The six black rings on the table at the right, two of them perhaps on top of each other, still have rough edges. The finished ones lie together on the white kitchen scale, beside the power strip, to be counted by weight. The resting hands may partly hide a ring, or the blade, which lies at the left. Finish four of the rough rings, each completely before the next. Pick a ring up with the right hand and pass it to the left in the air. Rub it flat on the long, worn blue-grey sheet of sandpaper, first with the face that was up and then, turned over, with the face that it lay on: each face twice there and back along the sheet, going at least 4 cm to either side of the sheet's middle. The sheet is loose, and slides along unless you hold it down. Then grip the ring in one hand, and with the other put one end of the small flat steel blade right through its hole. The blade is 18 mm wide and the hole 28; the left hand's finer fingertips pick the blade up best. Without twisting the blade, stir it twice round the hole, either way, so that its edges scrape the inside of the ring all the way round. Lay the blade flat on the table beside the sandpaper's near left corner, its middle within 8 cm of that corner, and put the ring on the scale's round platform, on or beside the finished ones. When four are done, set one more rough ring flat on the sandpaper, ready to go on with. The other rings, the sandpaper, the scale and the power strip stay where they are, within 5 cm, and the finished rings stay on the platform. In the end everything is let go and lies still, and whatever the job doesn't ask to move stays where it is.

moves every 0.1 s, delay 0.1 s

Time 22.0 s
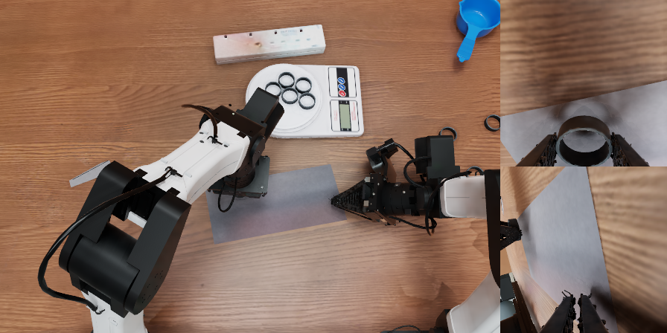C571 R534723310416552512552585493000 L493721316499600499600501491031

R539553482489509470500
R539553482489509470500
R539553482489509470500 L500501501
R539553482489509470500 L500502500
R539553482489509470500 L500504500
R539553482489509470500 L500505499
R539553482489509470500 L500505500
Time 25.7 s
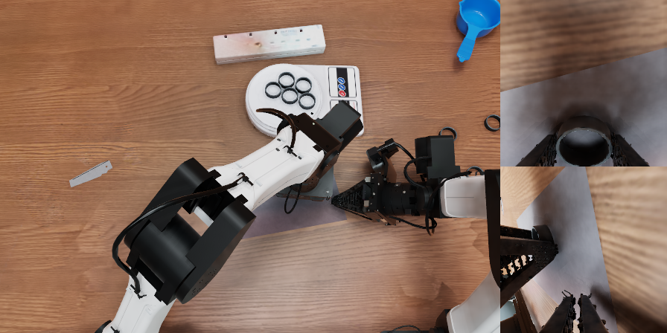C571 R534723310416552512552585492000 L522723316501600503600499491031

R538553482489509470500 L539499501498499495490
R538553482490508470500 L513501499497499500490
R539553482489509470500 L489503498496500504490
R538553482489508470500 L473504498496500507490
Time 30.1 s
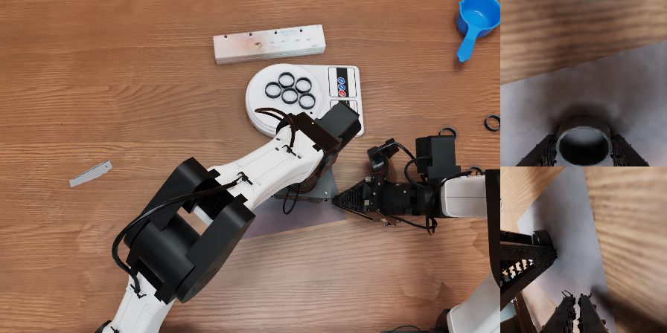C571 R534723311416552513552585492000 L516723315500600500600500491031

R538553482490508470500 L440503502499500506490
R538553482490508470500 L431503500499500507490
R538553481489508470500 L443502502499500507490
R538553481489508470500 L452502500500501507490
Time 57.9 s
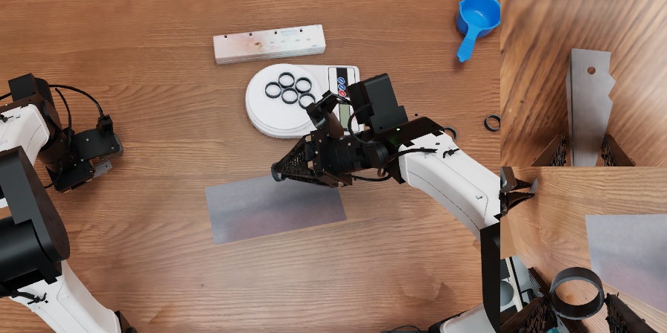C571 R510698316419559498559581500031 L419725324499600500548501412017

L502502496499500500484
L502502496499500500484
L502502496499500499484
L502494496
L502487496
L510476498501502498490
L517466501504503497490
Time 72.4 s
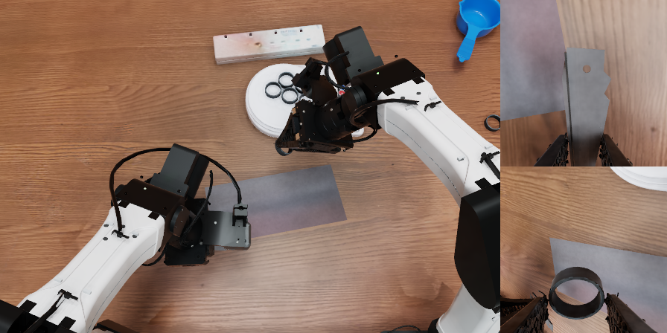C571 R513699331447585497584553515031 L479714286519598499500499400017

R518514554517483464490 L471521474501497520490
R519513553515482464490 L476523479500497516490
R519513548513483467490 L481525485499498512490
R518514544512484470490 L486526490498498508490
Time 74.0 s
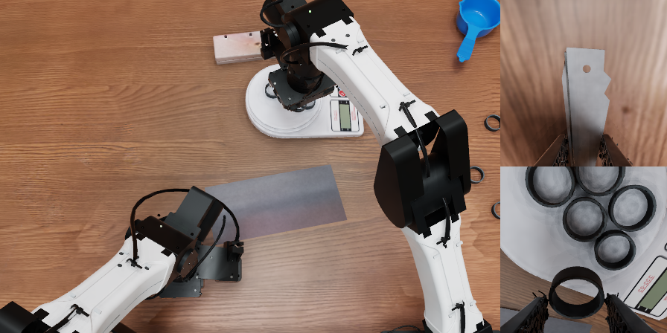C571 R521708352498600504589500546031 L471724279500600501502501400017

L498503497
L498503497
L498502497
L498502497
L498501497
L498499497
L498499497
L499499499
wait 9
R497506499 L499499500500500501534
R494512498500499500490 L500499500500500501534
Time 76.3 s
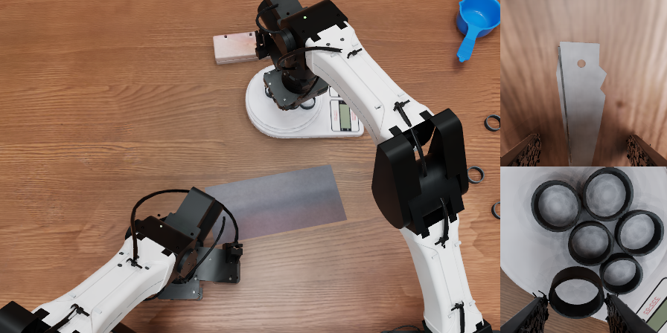C571 R518712354496600508588500547031 L470724278498600499502499400050

R504510490496500498490 L502477504500499493500
R503508492497500498490 L505470510501499486500
R503507492497500498490 L506468512503500476500
R503507492497500498490 L508471510503502470500
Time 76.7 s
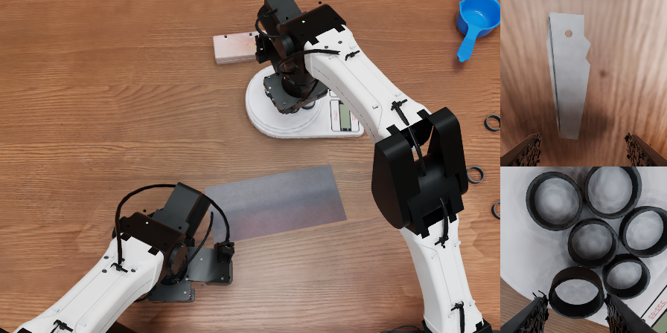C571 R518713353496600507588500547031 L467718277505600495506495400050

R502507492497500499490 L509474508505504470500
R501504494 L512476508508506472500
R500502497 L512479509509506477500
L512483508509505482500
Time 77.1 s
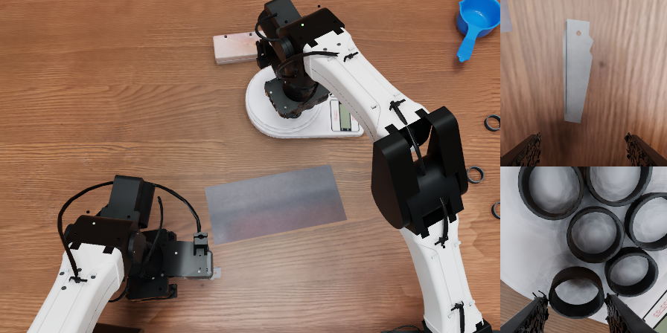C571 R519715352498600505588500547031 L466714277526596496507494400050

L511487507507504488500
L509490506505503492500
L507492504503502494500
L505493504503501495500
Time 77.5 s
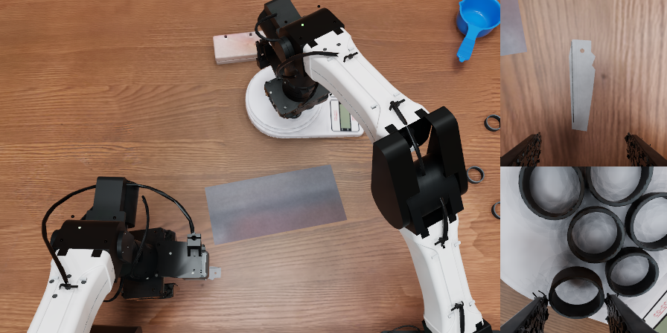C571 R519715352498600505588500547031 L467712278535594499503498400050

L505493505503500496500
L504494505503500497500
L503495504
L502496504
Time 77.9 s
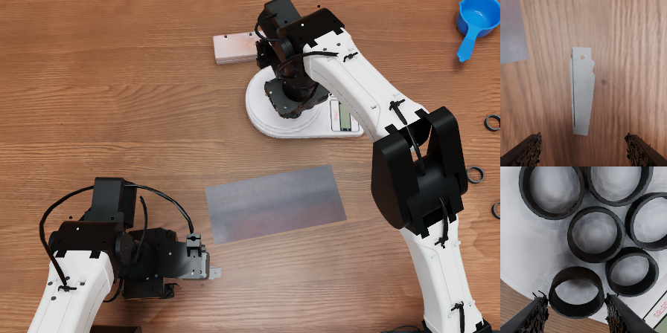C571 R519715352498600505588500547031 L468711278538593500502500400050

L500497503
hold
hold
hold
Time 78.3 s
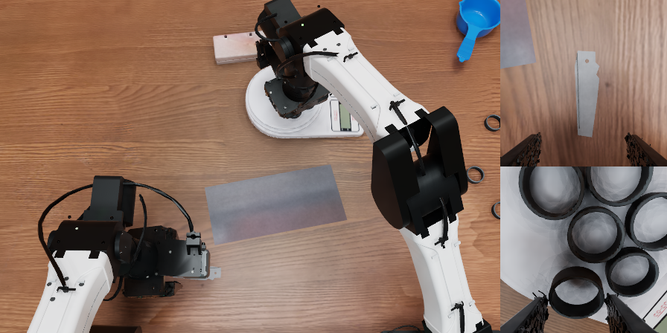C571 R519715352498600505588500547031 L469710279539592501502501400050

hold
R500500500500500500514
R500500500500500500513
R500500500500500500511
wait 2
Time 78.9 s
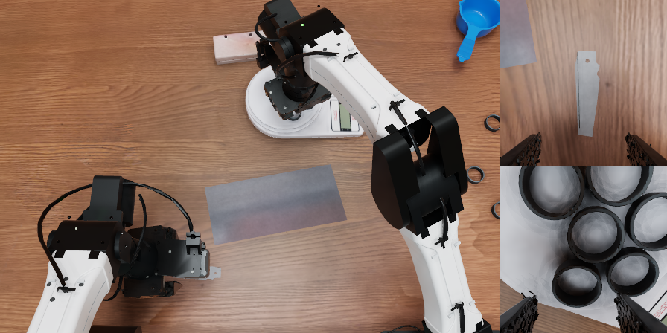C571 R519715352498600505588500547042 L469710279539592502502501400050

hold
R500492501502500501500
R499484502503500501500
R499473503506500503500
R497460506509500505500
R515461503508503504500
R533464502507506503500
R554476499505510501500
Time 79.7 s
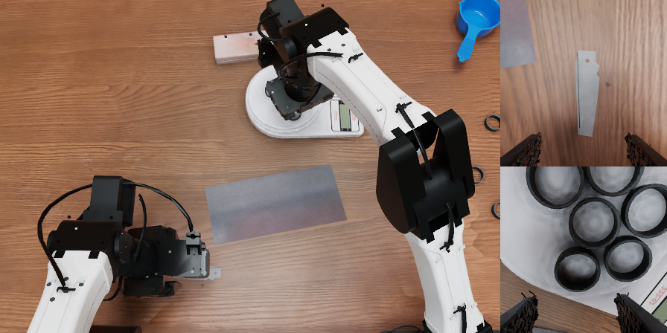C571 R521710350497600507589500546042 L469710279539592502502501400050

R572487500503513500500
R579493497501514499500
R579494496501513499500
R576493496502512500506
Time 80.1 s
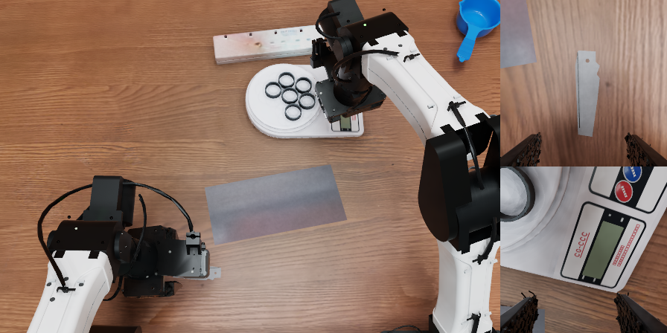C571 R543712347500600503595499532042 L469710279539592502502501400050

R575493497502511500506
R575493497502511500500
R575495496501511500500
R572495496501510500500
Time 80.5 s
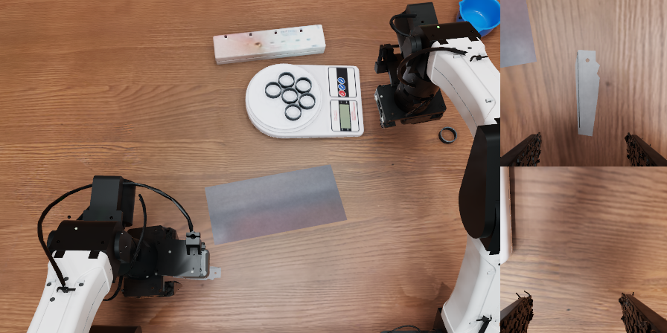C571 R569715344501600498599499515048 L469710279538592502502501400050

R568495497502509501500
R551495497502506501500
R536497497501503501500
R518497499
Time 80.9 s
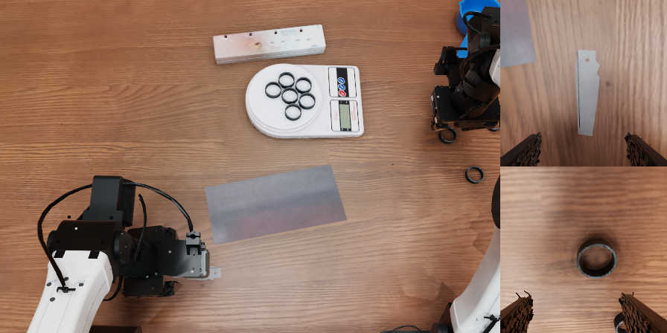C571 R590716342501600497600499502048 L469710279538592502502501400050

R507497501
R503497503
R503497503
R503497503
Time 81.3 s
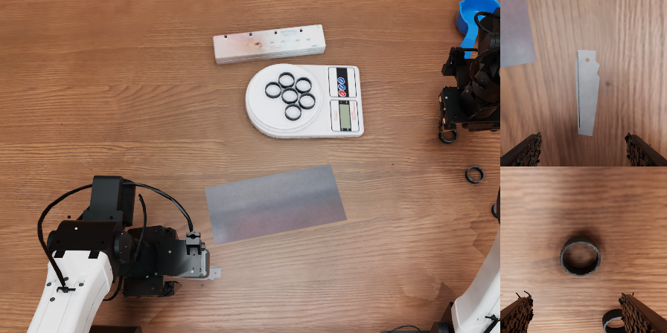C571 R592716341500600497600500502048 L469710279538592502502501400050

R504497503
R504497503
R503497503
R502497503
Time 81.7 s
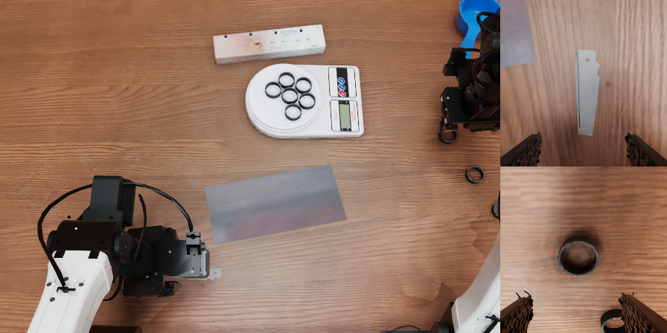C571 R593716341500600497600500503048 L469710279538592502502501400050

R501497503
R500497503
R501497503
R500498502
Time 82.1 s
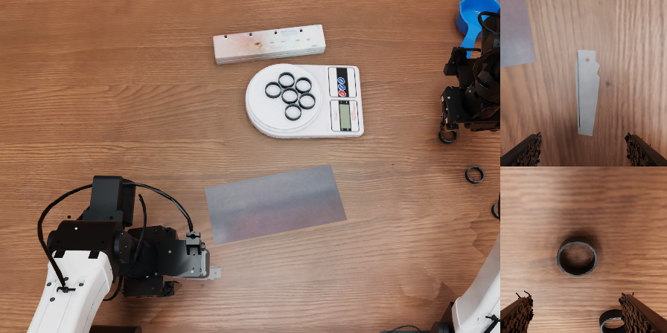C571 R593715342500600498600500503048 L469710279538592502502501400050

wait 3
R500505502
R499510503
R499519503
R498528502
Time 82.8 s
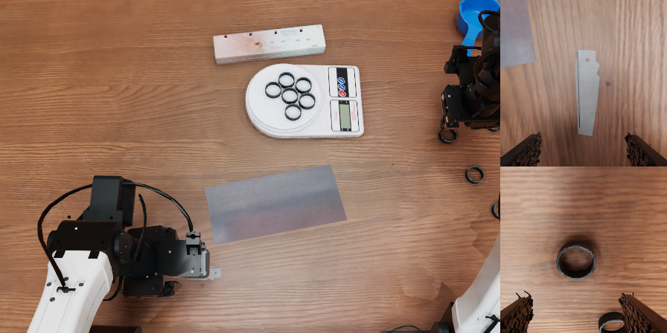C571 R593715343500600500600500503048 L469710279538592502502501400050

R497531496
R496531491496500500500
R496523489495500500500
R496517489495500501500
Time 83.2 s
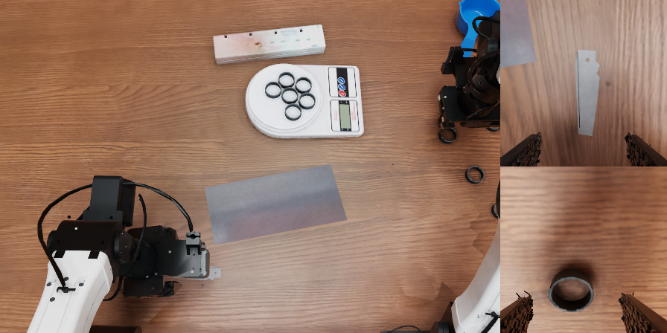C571 R594721346501600502600499503048 L469710279538592502502501400050

R497513489496501500500
R496512490496500500500
R496512490496500500500
R497512490496500500500
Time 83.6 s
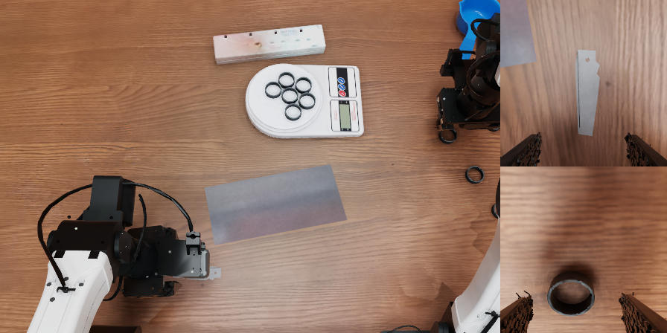C571 R594722345500600501600500503048 L469710279538592502502501400050

R498510492497501500500
R499507495
R499503498
hold
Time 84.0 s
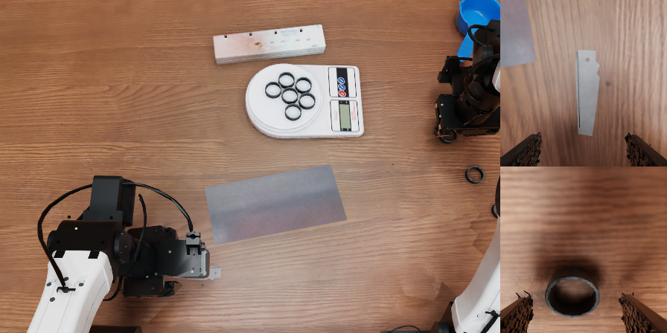C571 R594725343500600499600500503048 L469710279538592502502501400050

hold
hold
R499500500500500500460
R500500500500500500460
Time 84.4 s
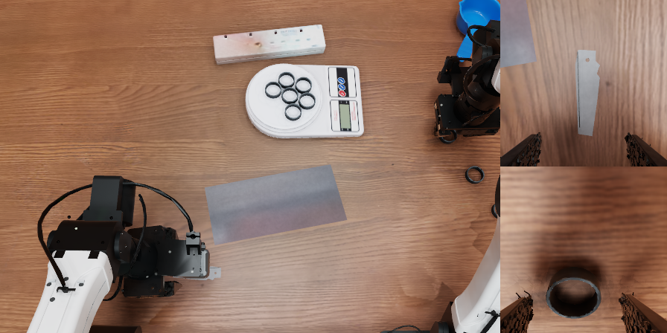C571 R593725343500600499600500502030 L469710279538592502502501400050

R500500500500500500470
R500500500500500500470
R500500500500500500470
R500492500 L502500501500499499500
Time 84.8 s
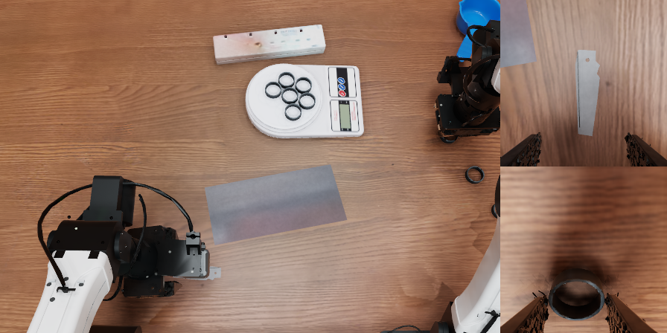C571 R593725343500600499600500502031 L469710279538592502502501400050

R500483500 L502499503501497498500
R494472500504502502490 L505497508503494495500
R489461505510505504490 L508495511505492492500
R478457506519510509490 L513492516507488487500
R466457503524515515490 L517491518507486482500
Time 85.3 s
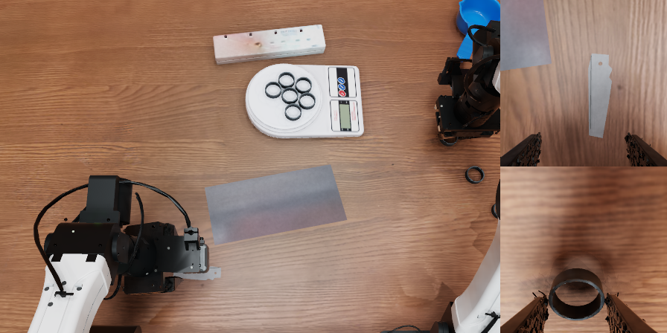C571 R592722341498600500600502499031 L469708282541591509507507400050

R455462498525517522490 L521491518506485478500
R449467495524518527490 L523492515503485474500
R445468493522516532490 L525491515502487471500
R444467492520514535490 L526490515501489469500
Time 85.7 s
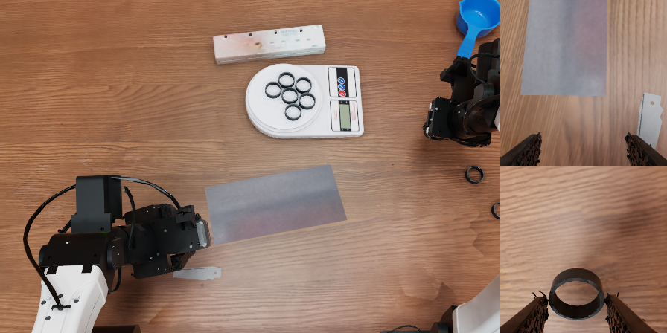C571 R580714341484594529597521486031 L474703293554579529523519405050

R442465491517510539490 L528489515499492468505
R440465490514507541490 L528490514497495466505
R439465488511502543490 L528491514494499465500
R438465486509498544490 L528492512492502465500
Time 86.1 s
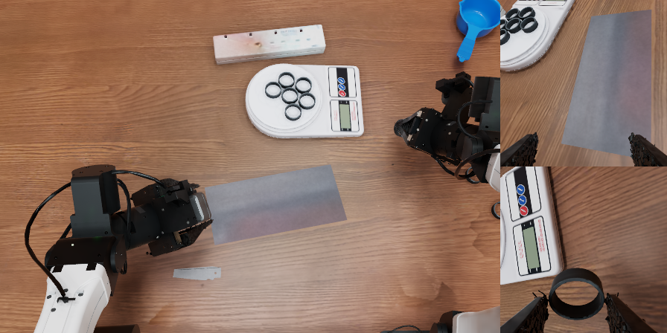C571 R562707340455572554579560486031 L481696306573552544537524410054

R437464483505493544490 L529491512490506466500
R437464480501488544490 L530492511488510466500
R437464479497483542490 L531492511486516468505
R438469477493479540490 L533493510483520471505
